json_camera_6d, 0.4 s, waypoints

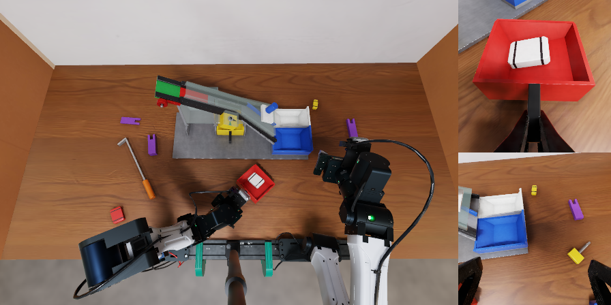R 310 13 685, 14 -50 86, 98 17 -6, 96. L 38 159 842, 59 -33 74, 68 70 -22, 10. Camera 891, -1 -32 -95
{"right": {"position": [0.310, 0.013, 0.685], "rotation": [0.113, -0.852, -0.512, 0.983, 0.170, -0.065], "gripper": 0.096}, "left": {"position": [0.038, 0.159, 0.842], "rotation": [0.442, -0.631, -0.637, 0.678, 0.700, -0.224], "gripper": 0.010}}

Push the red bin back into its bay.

{"right": {"position": [0.310, 0.013, 0.686], "rotation": [0.110, -0.850, -0.515, 0.984, 0.167, -0.065], "gripper": 0.096}, "left": {"position": [0.024, 0.138, 0.793], "rotation": [0.306, -0.770, -0.559, 0.807, 0.522, -0.277], "gripper": 0.000}}
